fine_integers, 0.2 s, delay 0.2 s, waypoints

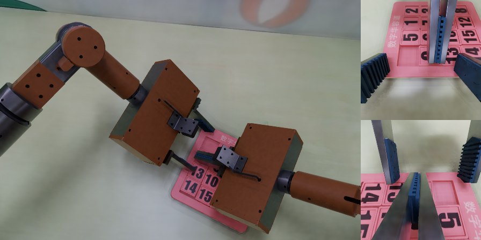R 372 -12 26, 38 68 -63, 88 -48 1, 0. L 396 -1 26, -32 -63 -71, -89 45 0, 79. Camera 242 41 556, 37 -2 -93, -1 -100 1
37230,-1237,2650,-21470,-12889,-10348,0,39631,-82,2610,12681,-20720,5211,7938

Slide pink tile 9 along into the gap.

37292,-524,3684,-21488,-13003,-10182,0,39630,-69,2619,12826,-20763,5161,7899
